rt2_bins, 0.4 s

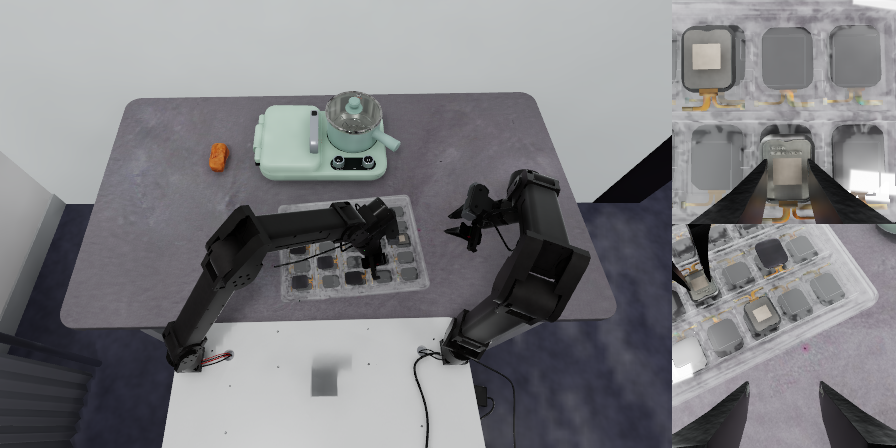R 280 -318 125, 24 56 -79, 92 -39 0, 43. L 240 -146 28, 4 -41 -91, -100 -9 0, 24. Camera -145 -11 916, 48 -3 -88, -3 -100 2

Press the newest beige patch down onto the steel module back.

0 128 128 128 128 128 128 130 129 128 134 128 126 128 185
